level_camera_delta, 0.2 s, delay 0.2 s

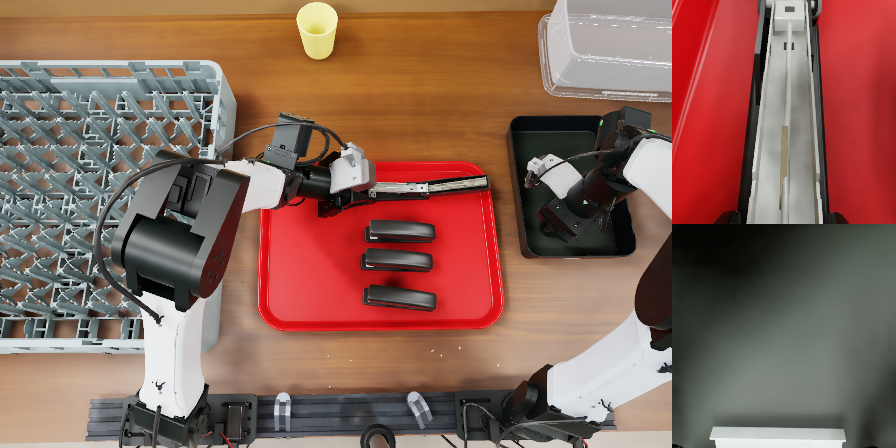R 386 763 251, -1 100 -3, 78 3 62, 56. L 59 769 308, 87 48 3, 3 0 -100, 29. Camera 785, 0 95 31, 100 0 0

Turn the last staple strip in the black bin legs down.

R500506502501500500501 L502501495499500499471
